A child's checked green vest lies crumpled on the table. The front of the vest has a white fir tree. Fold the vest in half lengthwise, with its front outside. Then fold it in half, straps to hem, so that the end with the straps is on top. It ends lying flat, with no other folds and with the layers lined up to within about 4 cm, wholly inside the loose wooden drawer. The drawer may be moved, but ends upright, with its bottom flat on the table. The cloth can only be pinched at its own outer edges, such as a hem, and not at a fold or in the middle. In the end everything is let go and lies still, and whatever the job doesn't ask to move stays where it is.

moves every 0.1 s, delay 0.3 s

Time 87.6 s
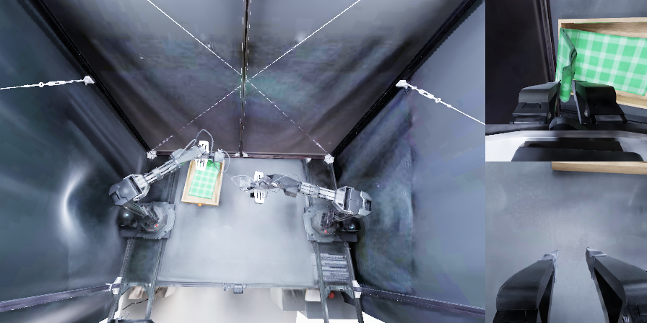C564 R515757333452588504504497600025 L456760382504594533509467594012

R504516498497500495500 L499525467505503502490
R502515499498500496500 L496529468506501502490
R501516498498500495500 L497529470506501502490
R501517498498500495500 L497531472507502502490
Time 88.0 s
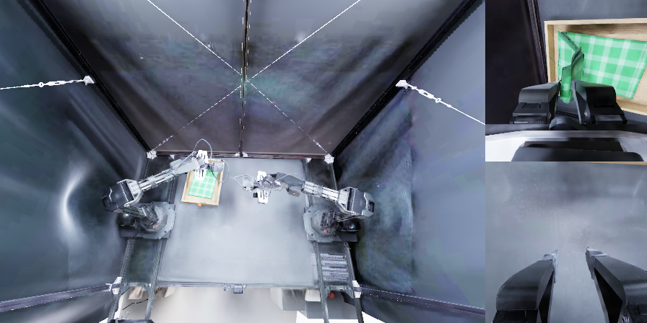C564 R519756332454589502503500600025 L455765372505592538509461592012

R500516498498500496500 L497535473507502502490
R499515498498500496500 L497533477506503503490
R499514498498500496500 L497535478506503503490
R500512499499500497500 L496538479507502503490
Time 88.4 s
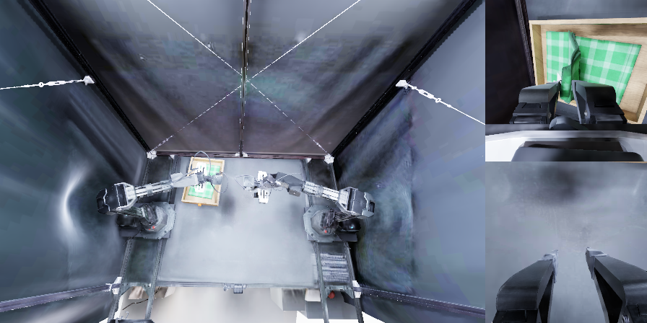C564 R519756332454589502503500600025 L454773362506589546507454589012

R500507500 L496533483506502504490
R500504500 L496535485506503504490
R500502500 L495538485506502504490
L495539485505502504490
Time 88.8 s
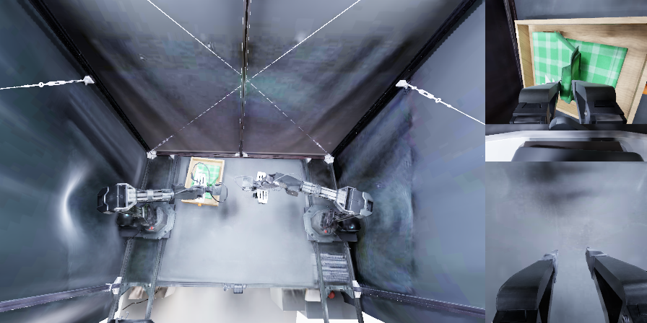C564 R519759332457590501503501600025 L454783354508585552506447585012

L495535486505503505490
L494528491504502505514
L493522494503502506505
L493513497502502505516
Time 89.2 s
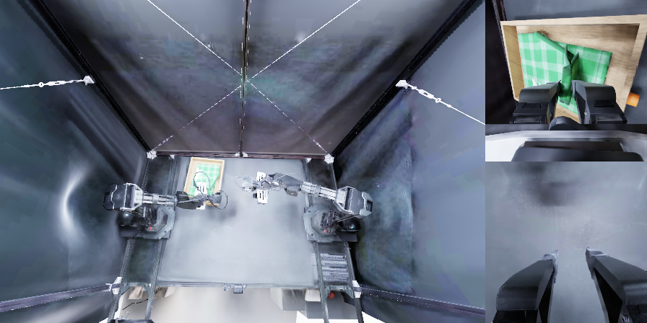C564 R519760332457590500503501600025 L454793349509581557505442581012

L493509498501501505511
L493502493501501504514
L493497488501500504507
L493488478500501504500
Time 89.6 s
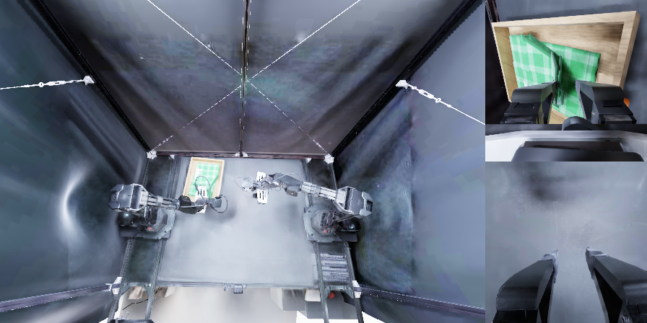C564 R519760332457590501503501600025 L454797347509580559507440580025

L492482472500501504500
L494478468498501504500
L496478466496501503500
L496482472495501503500
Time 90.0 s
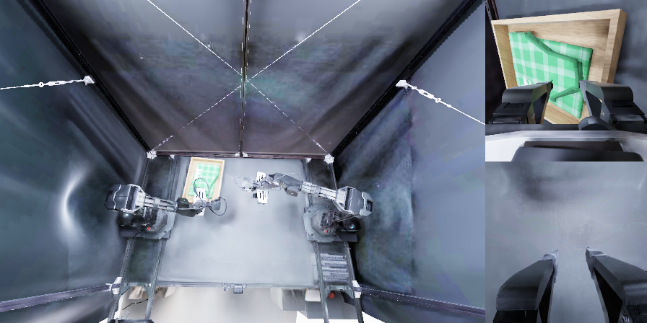C564 R519760332457590501503501600025 L452794341508580559507441580035

L497483471494501503500
L497482468492500504500
L497481464491501504500
L498487475494501503500
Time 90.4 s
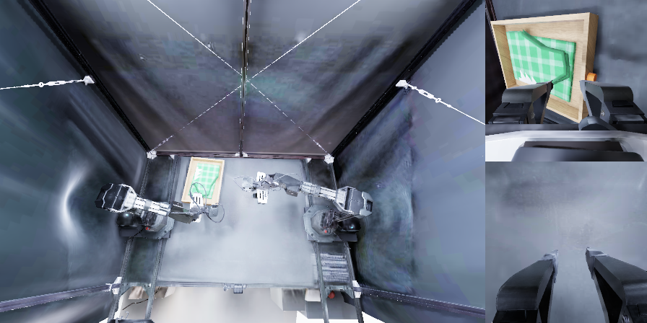C564 R519760332457590501503501600025 L451786330507584554508445583035

L498487475494501503500
L498485471492501503500
L498482465491502504500
L499487473494502503500
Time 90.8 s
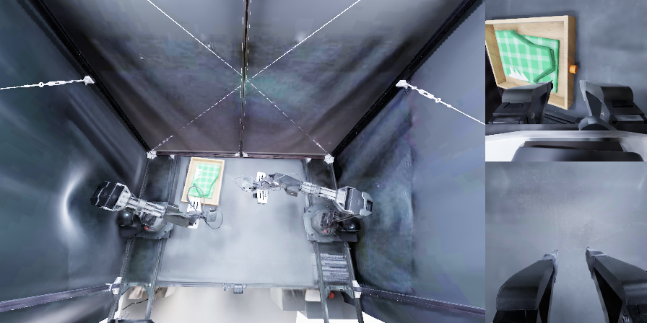C564 R519760332457590501503501600025 L449779320506589545508454589035

L499489477495501503500
L499490479495501503500
L499490480495501503500
L500491483496502503500
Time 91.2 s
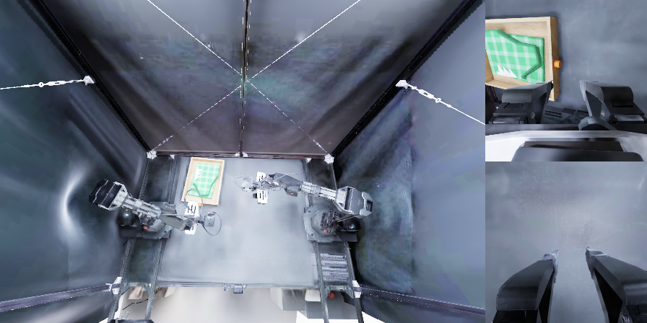C564 R519760332457590501503501600025 L448773310505593536509463593035

L501494486497502503500
L501496489498501503500
L501497490
L501498491499502502500
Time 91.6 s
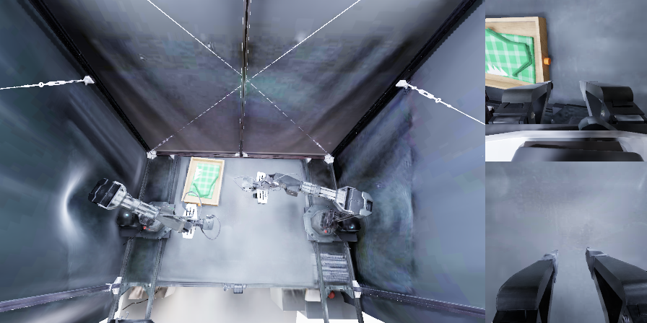C564 R519760332457590501503501600025 L447769304504595530509470595035

L501498492
L501498493499501502500
L501498492
L501500494
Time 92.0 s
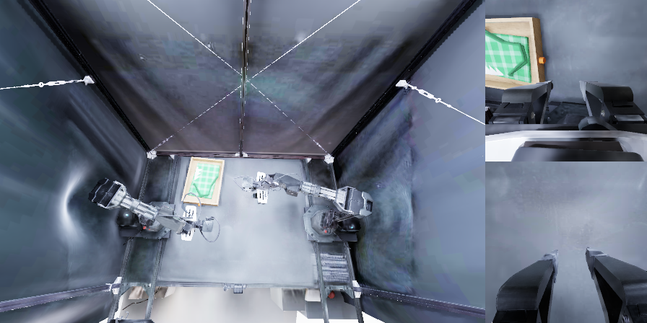C564 R519760332457590501503501600025 L447767301504596527510473596035

L502501496
L502501498
L502502499
L502502499
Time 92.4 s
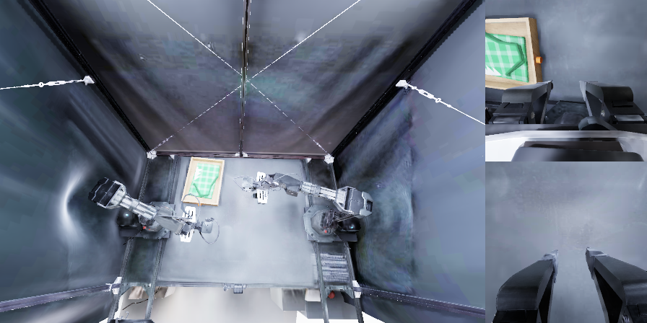C564 R519760332457590501503501600025 L446766299504597525510475596035

L501502500
hold
hold
hold
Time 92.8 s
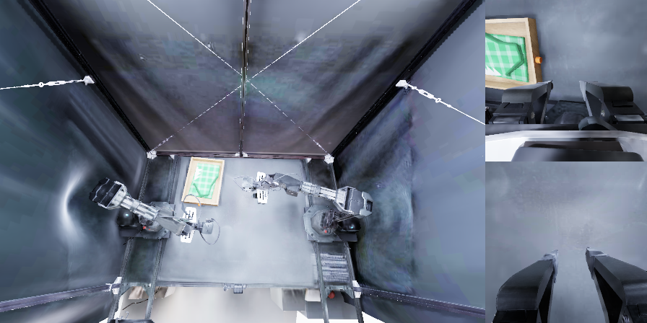C564 R519760332457590501503501600025 L447766299503597526511474596035

hold
hold
hold
hold
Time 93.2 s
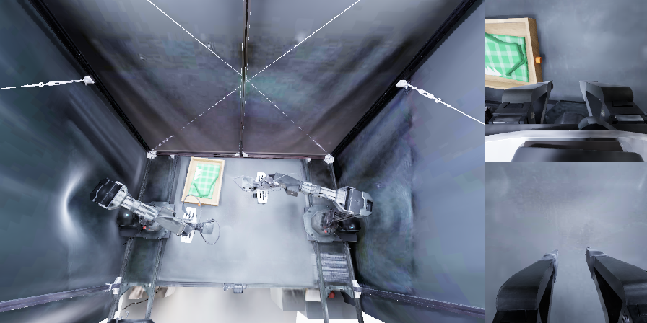C564 R519760332457590501503501600025 L447767299502597526511474596035

hold
hold
hold
hold
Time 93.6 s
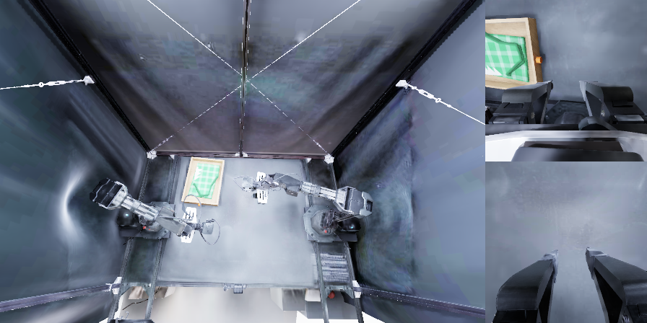C564 R519760332457590501503501600025 L447767299502596526511474596035

hold
hold
hold
hold
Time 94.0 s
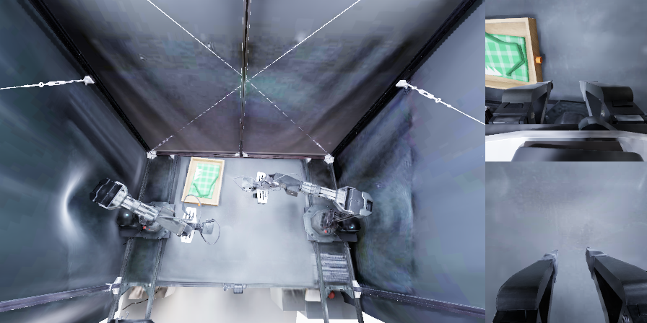C564 R519760332457590501503501600025 L447767299502596526511474596035

done
